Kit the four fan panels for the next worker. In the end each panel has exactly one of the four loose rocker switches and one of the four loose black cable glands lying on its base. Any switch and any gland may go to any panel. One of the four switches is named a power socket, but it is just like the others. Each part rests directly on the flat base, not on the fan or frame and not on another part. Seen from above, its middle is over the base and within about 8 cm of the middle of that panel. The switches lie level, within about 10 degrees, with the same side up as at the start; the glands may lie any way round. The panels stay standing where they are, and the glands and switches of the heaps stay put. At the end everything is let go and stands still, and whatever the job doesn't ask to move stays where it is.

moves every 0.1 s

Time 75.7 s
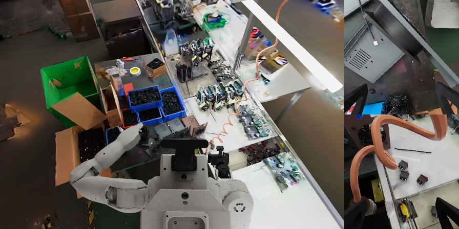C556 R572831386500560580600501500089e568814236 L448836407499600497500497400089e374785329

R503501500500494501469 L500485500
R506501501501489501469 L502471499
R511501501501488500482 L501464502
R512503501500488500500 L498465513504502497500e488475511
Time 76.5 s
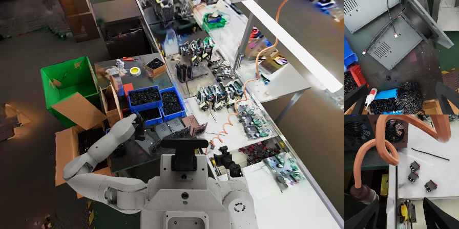C556 R575833386471558576595507531057e594810237 L444816417507600505498505400089e369774334

R512504503500488500500 L495498529505502493500e499495504
R511505503500488501500 L496502528504502494500e500495506
R511506504500487502500 L494499531504502494500
R512506505500488501500 L492493536506500494500
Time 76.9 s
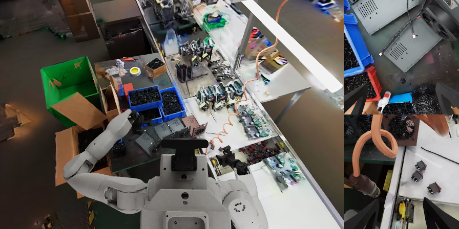C556 R578836386456558569587510547057e609806241 L440816429515598511498512401089e370774335

R515507508499488501500 L494495535505499495500
R514507509499487502500 L497500533503499496500
R516506511499489501500 L500500531503499496500
R518509514498489501500 L499498534504498497500
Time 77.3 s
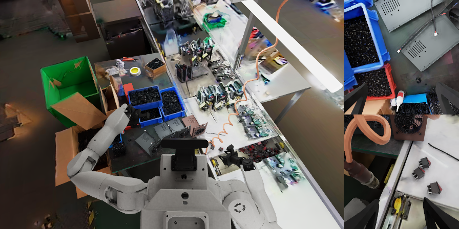C556 R583840388443558558578515561057e621802249 L436815442519597516501516401089e373776340

R516512517497488501500 L497496536504498498500e511500518
R519512519497489500500 L498495534503498498500e511499519
R517513521495490499500 L498494535503497498500
R518516523493491497500 L498494537503497498500
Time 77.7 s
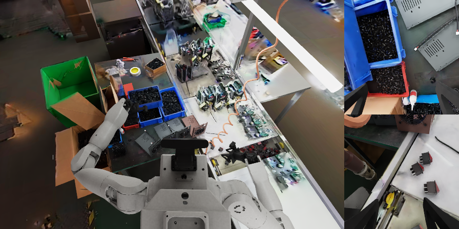C556 R588847393434561544567521571057e632800262 L433814455520596521507520402089e377776346

R518515524493493496500 L499497534503497499500
R517512525493495494500 L499496535504497499500
R514513523492495492500 L499497536503497499500
R512512521492496492500 L500498534503498499500
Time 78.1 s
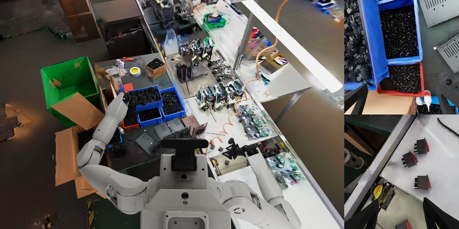C556 R592855399436571530562525574057e638799277 L429812469519595526513523404089e383776354

R511508521493497491500 L500497535503498499500
R508508519493497490500 L499497536503497499500
R507505519494497491500 L499497535504497499500
R505502516496498492500 L501498529503498499500
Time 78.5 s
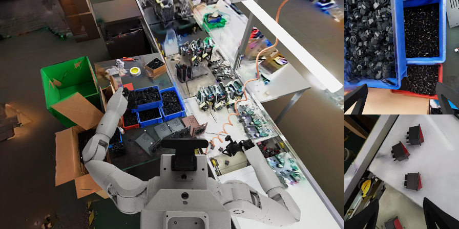C556 R593860404444581519562525574057e641797288 L426811482518594530518527405089e389776362

R504500513498499492500 L501499523502499499500
R503499510498499493500 L502499520502499499500
R502500508498499495500e506493514 L503499516
R502498508499499496500 L503499513502500500500
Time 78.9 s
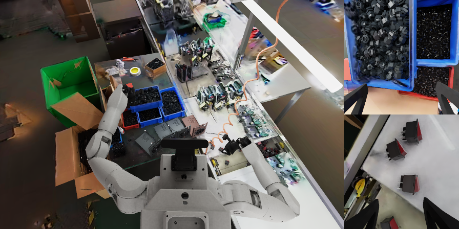C556 R592862405450586514562523575057e642796293 L425811489518593532521529407089e393775366

R505497508500500496500 L504500510
R504498506500500496500 L504500508
R503499505500500497500 L504501508501500500500
R501499506500499492500 L504500505
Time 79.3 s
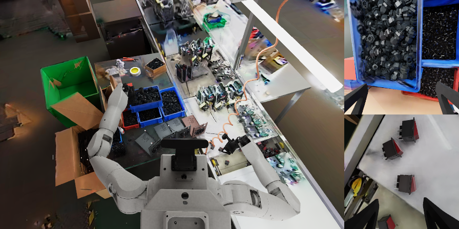C556 R594863407455588514563521575057e643795296 L425810492517593534522530407089e395775368

R498501505499498487500 L505500502
R496498506500498488500 L504501500
R499493509501499494500 L504501500
R503494507e505494506 L504501500
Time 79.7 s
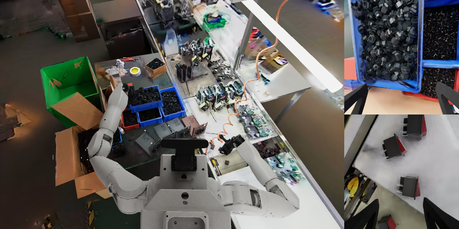C556 R591864406465593511563514577057e643795299 L425810492517593534522530407089e395775368

R505496506 L503501500
R506496505 L503502500
R503498503 L502501500
R502498502
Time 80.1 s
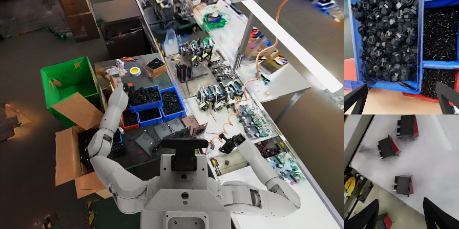C556 R592863408466593512563513576057e644794300 L425810492517592534522530407089e396775368

R502498502
R501499502
hold
hold
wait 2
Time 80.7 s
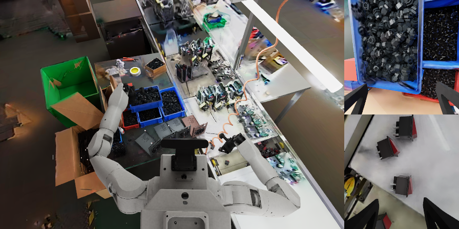C556 R592863408466593512563513576057e644794301 L425810492517592534522530407089e396774369

R498502503499497499500 L504503505498507503460
R495504506497494497500 L509506510497514506460
R494508508499495498500 L512505515497516508472
R495509511 L514501516498516507493
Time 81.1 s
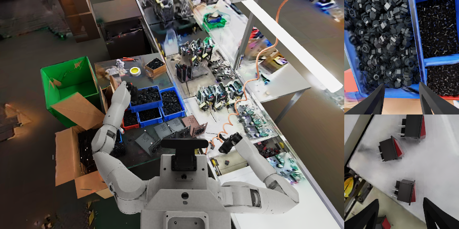C556 R591866409469595508559513579057e644794305 L428815496515595527501527404045e401772374

R496511508 L512500514499516507500
R493514502 L509502511499516508500
R490511499499500501491 L507504509499515508500
R492508500500500501491 L506504508499515508500
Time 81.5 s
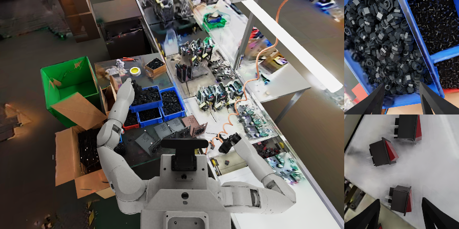C556 R590870410469595508560513579054e642796306 L431816499511597523479525405046e407769380

R495506501500500501488 L507503508500516508500
R496506501500500501494 L508502509500516509500
R497503501500499500460 L508502509501516509500
R497501501501499500460 L508502509502515508500
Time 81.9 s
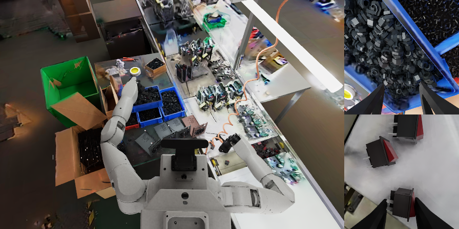C556 R590872410469595508560513579036e641797306 L434819502502598521452519415046e413766384

R497499501501500501465 L507503509502515507500
R497500500500500501465 L506504509502516508500
R496501499500499501465e502497502 L506505508503516508500
R496500500e503497502 L507504508504516508500
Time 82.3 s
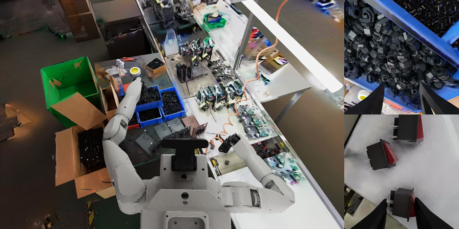C556 R589872410468594508560513579036e641797306 L437821506497597524431515429046e416764386

R501493499 L505503507503514507500
R506487499 L503501505502510505500
R505486497 L503500505502508503500
R505488499 L501500504502506503500
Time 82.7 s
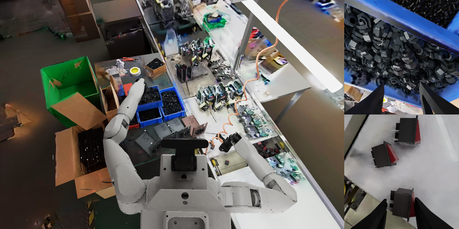C556 R590868411468594509559512580036e643794306 L439823508494596528420512441046e417764387

R503492497 L500501503502506503500
R502494496 L500501503502506503500
R501494496 L500501503501506503500
R502494496 L500500503501506503500
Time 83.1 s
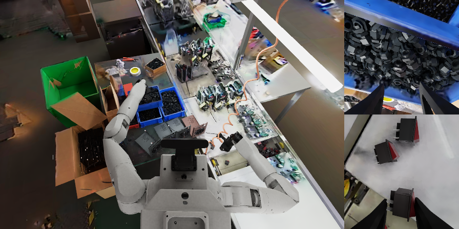C556 R591865410468594508559513580036e644793306 L439824508493595530415510448046e417764387

R503492497 L501499503502506503500
R502495497 L500499503502504502500
R500498498
R499501497e504495501 L498499501
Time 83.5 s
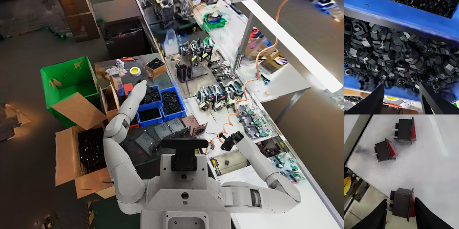C556 R592863410468594509559513579036e646791306 L440824509492594532412509453046e417764387

R499500498e504495501 L498499501
L498499501
L498499500
hold
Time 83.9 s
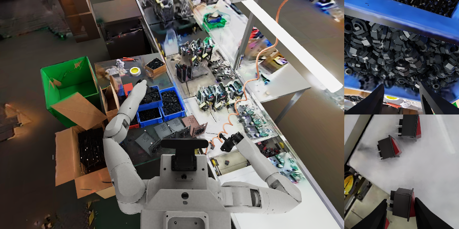C556 R592864409468594508559514579036e646791305 L440824509492594532412509453046e417763387

hold
hold
hold
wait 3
R506494495501501508490 L499510503499500501500
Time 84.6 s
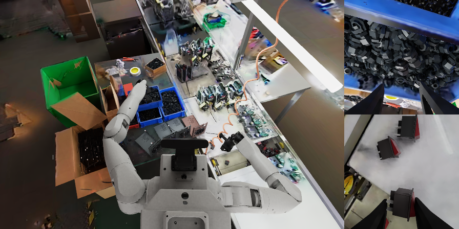C556 R591863409466594508559515579036e647790305 L439824510492594533412509453046e418764387

R512487490501502516490 L498519505499500503500
R518483481503502517490 L499523505
R518486471504502516490 L505520505
R504482465506501515490e515477456 L506514504
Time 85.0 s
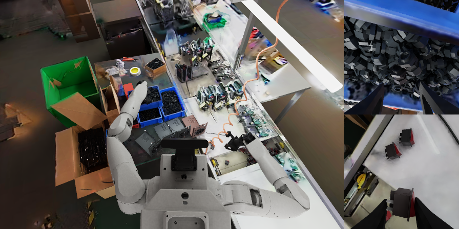C556 R597853407448584515558522579036e651785296 L438831512489594532412506453046e423764389

R497482465506501512490e513478458 L503510503
R495482469506501509490e511480463 L502506501
R495483470506501508490e509480464 L501506500
R497484476505500506490e507483471 L501504500
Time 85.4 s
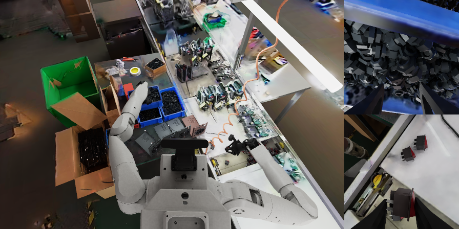C556 R596848400440577521556522580036e654780286 L438833513489594532412506453046e425764390

R492485475505500504490e505485471 L501504500499500500492
R491491477503500502490 L502503500500500500492
R488490477503500502490 L503504501500500500495e501495502
R490493481502500502490 L503503500e500495502
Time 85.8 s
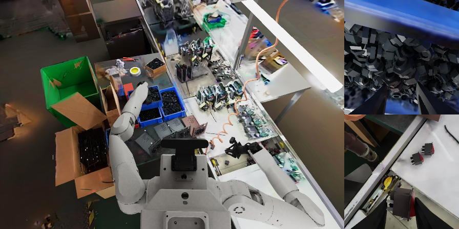C556 R593841393437574526556519581036e656776278 L437834513488594532412505452038e426764390

R489492481503500502490 L503502501
R492494486 L503504500
R485489482503500501490 L503504500500501499495
R480485480504500500490 L504504499500501499495
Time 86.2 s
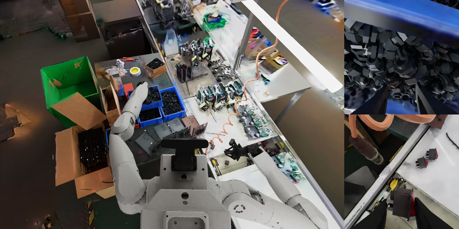C556 R589836389437572530556514582036e656774272 L437834514489594532412506453035e427763391

R475481477504499500490 L503505499
R473484479503498499490 L502505499
R472484483503497497490 L502506499
R472482486503496497490 L503506499
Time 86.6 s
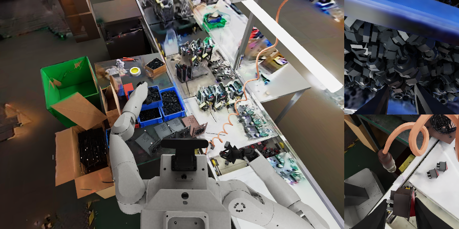C556 R579828382437571532553508584036e655773266 L437834514490594533412507452033e427763391

R471482491502495497490e498505503 L503505498499500500467
R470482496502493495490e502504514 L503504498499500500467
R470480501503493495490 L503504498499501500480
R470479507503491495490 L503506497499501500483
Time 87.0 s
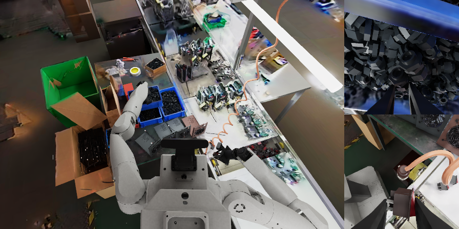C556 R566822379438574528545505589036e655774271 L437834514489594533412506452018e428763391

R471481511502489494490 L502506497499500500483
R472481516502488492490e514493558 L502505497499500500483e499496501
R467480520502485491490e509499570 L502505498e499496501
R461478525501482490490e502508582 L502504498
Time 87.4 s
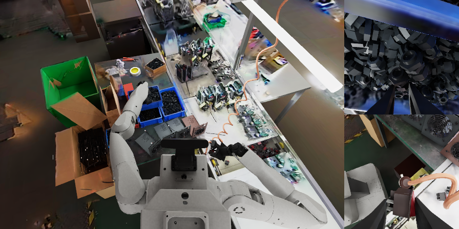C556 R560818381440576523538502593036e657773282 L437834514488594533412506452018e427761392

R461478526501481489490e498512584 L502505497
R456477534501477487490e490517600 L503496500
R451476542500473485490e483520616 L503488502
R453477543500474485490e481519616 L503486503
